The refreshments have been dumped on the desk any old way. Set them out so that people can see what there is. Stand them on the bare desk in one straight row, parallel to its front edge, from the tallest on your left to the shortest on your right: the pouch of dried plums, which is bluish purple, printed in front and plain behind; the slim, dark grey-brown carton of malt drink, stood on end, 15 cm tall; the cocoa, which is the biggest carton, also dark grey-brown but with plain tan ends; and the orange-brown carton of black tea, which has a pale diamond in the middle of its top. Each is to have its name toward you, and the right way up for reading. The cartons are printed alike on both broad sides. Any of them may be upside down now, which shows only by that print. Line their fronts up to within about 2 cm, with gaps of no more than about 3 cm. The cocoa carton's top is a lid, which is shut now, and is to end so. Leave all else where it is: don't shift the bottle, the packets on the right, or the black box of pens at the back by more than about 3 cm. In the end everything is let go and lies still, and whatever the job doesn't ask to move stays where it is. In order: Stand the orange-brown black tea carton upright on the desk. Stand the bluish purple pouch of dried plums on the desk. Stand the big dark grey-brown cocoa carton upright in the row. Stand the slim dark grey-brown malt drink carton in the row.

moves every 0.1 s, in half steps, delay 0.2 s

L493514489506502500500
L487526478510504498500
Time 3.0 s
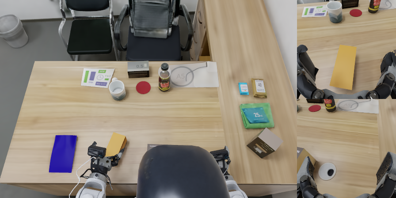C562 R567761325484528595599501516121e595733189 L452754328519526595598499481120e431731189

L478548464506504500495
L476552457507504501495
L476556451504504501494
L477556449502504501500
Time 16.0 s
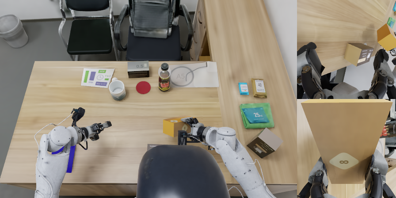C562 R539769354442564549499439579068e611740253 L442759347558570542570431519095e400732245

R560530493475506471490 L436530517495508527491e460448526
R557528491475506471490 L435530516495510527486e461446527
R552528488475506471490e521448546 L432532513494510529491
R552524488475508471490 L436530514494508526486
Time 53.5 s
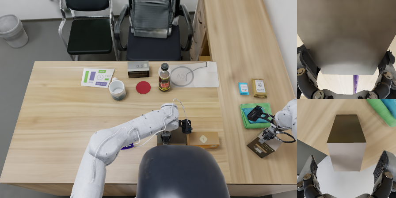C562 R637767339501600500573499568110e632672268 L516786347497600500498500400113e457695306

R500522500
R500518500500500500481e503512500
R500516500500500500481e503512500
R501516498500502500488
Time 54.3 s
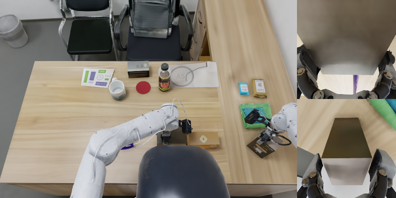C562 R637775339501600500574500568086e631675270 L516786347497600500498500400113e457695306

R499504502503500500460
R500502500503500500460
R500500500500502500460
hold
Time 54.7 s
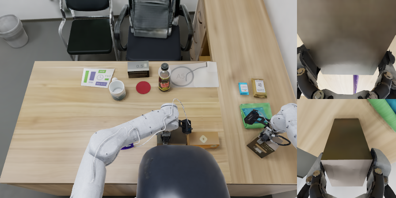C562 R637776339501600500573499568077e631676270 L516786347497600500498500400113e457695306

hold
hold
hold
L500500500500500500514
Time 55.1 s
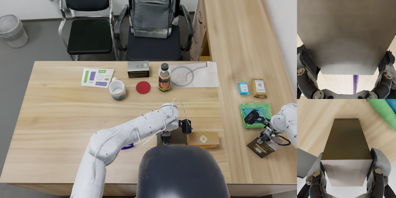C562 R637776339501600500574499568077e631676270 L516786347497600500498500400113e457695306

L500500500500500500509
L500500500500500500507
hold
hold
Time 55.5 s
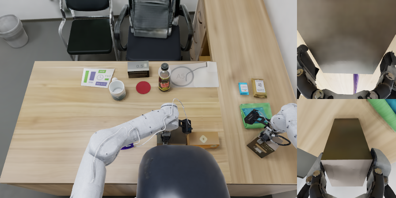C562 R637776339501600500574499568077e631676270 L516786347497600501498501400119e457695306

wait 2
R495484503502500504490 L501482498
R489466507502500507490 L503460500
R473450517504502517490 L505448504497498495500
R460444526508502525490 L502450504492494491500
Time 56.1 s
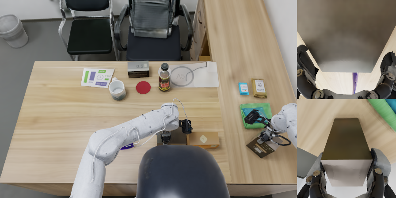C562 R636773339499600500574501568077e632675269 L516783347497600500498500400120e456694306

R456448531510502529490 L500456506486488483500
R455452532510504532490 L503456505482484477500
R453456531509504533490 L502460507481482476500e471482504
R450458528509502533490 L500460506479482475500e473484504
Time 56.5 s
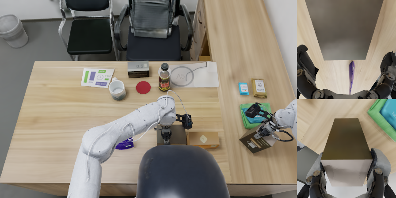C562 R626764344478597505573513567077e632674268 L517774346509599490505489401120e451691307

R448460524507502535490e503518500 L495460509481484476500
R445458522508502538490e503522500 L497458510481484476500
R446460517506502539490 L499456507478482476500
R447462513505502538490 L499456507478482476500
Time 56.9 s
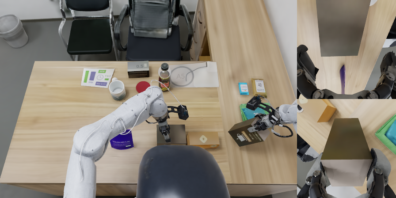C562 R615755349454588511569528567077e632676268 L518766346529593477513472405120e446689307

R446462512504502535490 L499452507479484475495
R444462511504500535490 L499450507479484475495
R442462506505500538490e504538495 L498448506479482475494e476492498
R444464505503502539490 L496448507481482476500e476492498
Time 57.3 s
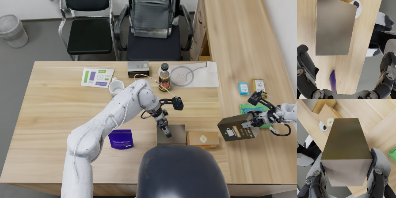C562 R605749351435574513561542567077e632679268 L518757347546583468517457411117e441690307

R443464502503502539490 L492448509481486479495
R442464504503500539490 L496444507478486476500
R442466501501500540490 L495444509479484475500
R442468498501502540490 L495444509479484475500
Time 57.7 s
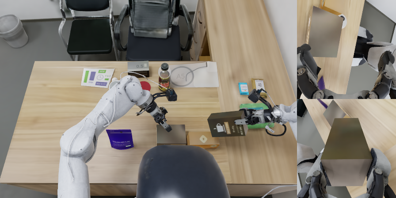C562 R592740352415551515546557568077e633687267 L519744347565565462517438423110e436690306

R441474495499502538490 L494442508478486474500
R440474494499504538490 L494440508478486474500
R441478492498504540490 L491444511481486476500
R439480488498504540490 L494448508482488477500
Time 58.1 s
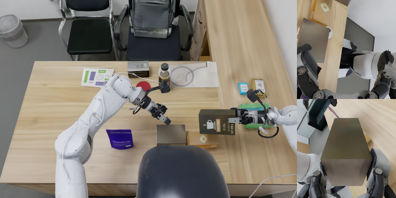C562 R580734351405526518531568567077e633695265 L518732349580545461511424436110e432692305

R441486487496508539490 L496472502489494488500e488492498
R439490483496508539490 L497494500e496486502
R441498480495508537490 L497504500
R440504478493510536490
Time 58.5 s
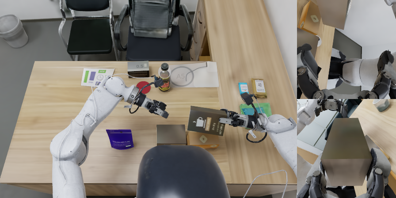C562 R569731349403500522515575564077e633703262 L517725349586534462507418443110e429692304

R462504483496506523490
R469504484496506520490
R471500488498510521490
R464504483495506522490
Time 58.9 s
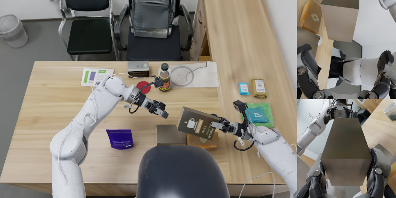C562 R561732346405485528505579561077e632711258 L517725349586534462507418443110e429691304

R475502487497504516490 Le500486503
R481500492498504512490 Le500486503
R484498494498506512490 L500504500
R484498494498504512490
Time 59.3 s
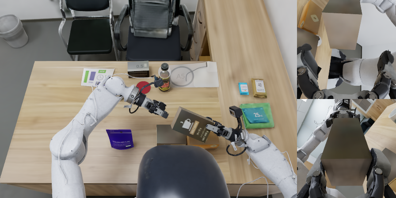C562 R556734344409475533499581559077e631716254 L517725349586534462507418443110e429691305

R485498493499504510490e487532484
R485496496499504510490e486532483
R488496495498504512490
R488498495501502508490
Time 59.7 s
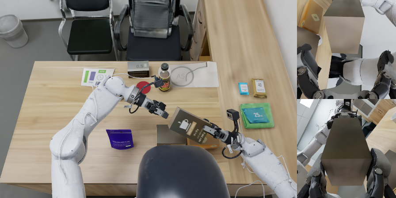C562 R553734343412470536496581558077e629720251 L517726349586534462507418443110e429690305

R494496498
R499492502e494512492
R502492501e495510493
R502494501
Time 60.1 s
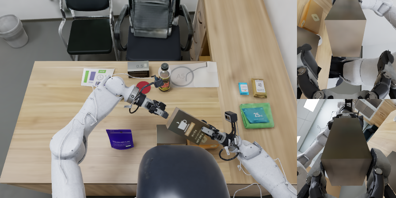C562 R551735342413467537494581558077e628723250 L517725350586534462507418443110e429690305

R500496500
R499494502
R499494502
R502496501
hold
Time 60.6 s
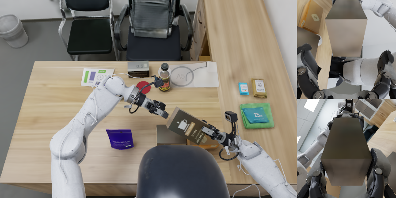C562 R551734342413467537494581558077e627724249 L517725350586534462507418443110e429690305

hold
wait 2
L518506491502500501500
L534512484503498503500
L525510482
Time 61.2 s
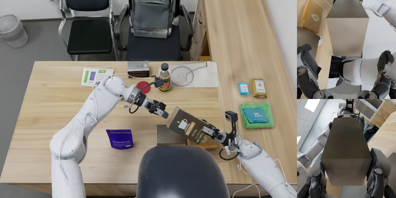C562 R551734342413466537493581558077e627724249 L518726349586534462507419442110e429690305

L519510487
L519512493
L523512488
L519512487
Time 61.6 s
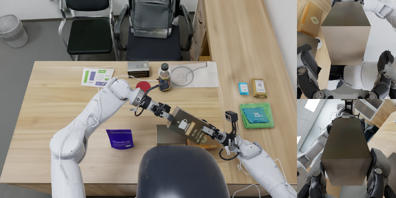C562 R551734342413466537493581558077e627724249 L524727347586535464508419441110e429690305

L515510492502500501481
L514510493502500501481
L512508492500500500488
L511508493
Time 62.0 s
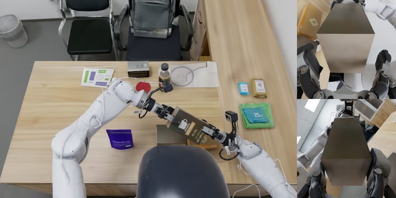C562 R551734342413466537493581558077e627724249 L527729345586536464508420441098e430690305

L509508492499502502460
L509506495499502502460
L505504497499500502460
L505502494500500500460
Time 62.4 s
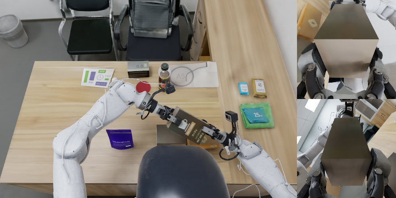C562 R551734342413466537493581559077e627724249 L529730345586536464509420441071e431690305

L505502494500500500460
L505502494500502500460
L505502494
L505502494
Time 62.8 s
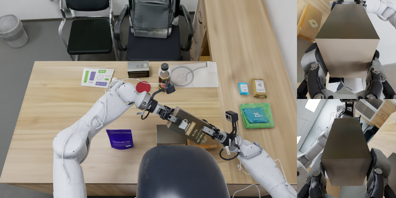C562 R551734342414466537493581559077e627724249 L529730345586536464509420441070e431690305

L504502493
L504502493
R496500499497500500533 L504502493
R496500499497500500533 L504502493
R497502497500500500528 L504502495
R501504498500500500509
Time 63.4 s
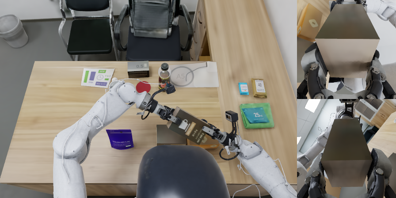C562 R551733342414466537493581558090e627724249 L530730344586536464509420441070e431690305

R502504501
hold
hold
hold
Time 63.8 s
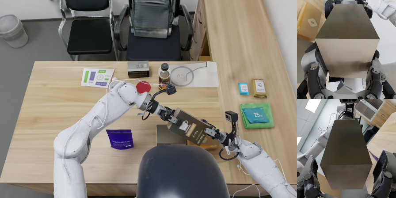C562 R551734342414466537493581558108e627724249 L530731344586536463508420441070e431691305

R515506492
R531514485
R549526476
R556528471
R548530462 L487498500506504508490
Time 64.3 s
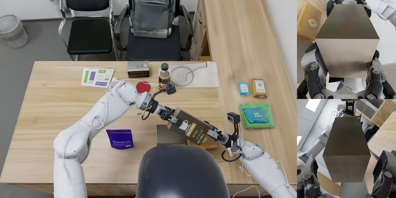C562 R555735340413466536493581558108e627725247 L530731344586536463508420441070e431690305

R537532453 L473496501514508514490
R525524442497500500500 L459494505523512522490
R517512436 L454494505528514526490
R512496439e497498435 L454490505529514524490
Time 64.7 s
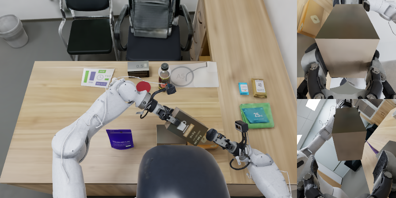C562 R563741330413466537493581558108e625730235 L525730344580547463512426433070e430686305

R508486444 L452490507528514526490
R504488467 L452494504528514526490
R502498488e482516475 L455494504528516526490
Re470530480 L455498501527516528490
